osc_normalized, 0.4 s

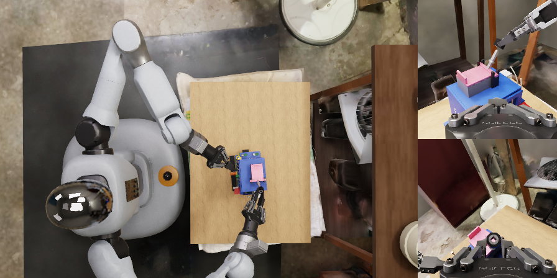R 547 -71 355, 39 77 -51, 68 -61 -40, 22. L 470 15 306, 67 -58 -48, -65 -76 2, 0. Camera 343 132 1992, 2 1 -100, 99 -12 2

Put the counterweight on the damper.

[0.003, 0.030, -0.043, 0.000, 0.000, 0.000, 1.00, 0.000, 0.000, 0.000, 0.000, 0.000, 0.000, 1.00]
